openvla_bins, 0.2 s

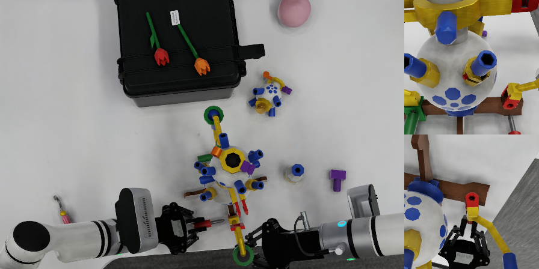R 71 192 832, -85 21 48, 24 97 0, 14. L -9 168 934, 75 1 66, 21 94 -26, 13. Camera 977, 0 -27 -96

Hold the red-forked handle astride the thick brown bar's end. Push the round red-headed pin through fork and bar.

128 128 128 128 128 128 36 128 128 128 128 128 128 0
